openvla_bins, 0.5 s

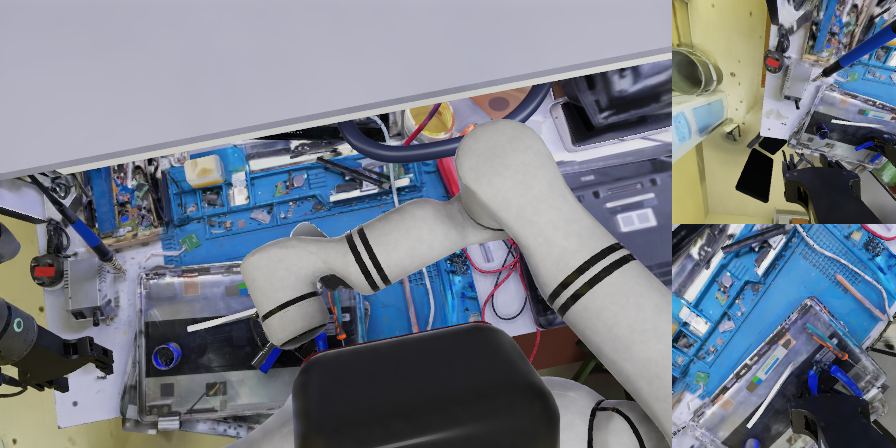R -72 165 792, -9 30 95, 78 61 -12, 17. L -314 184 673, 13 50 86, 93 -36 7, 53. Camera 850, 0 -16 -99

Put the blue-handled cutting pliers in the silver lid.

127 129 132 130 129 130 129 128 128 128 128 128 128 214
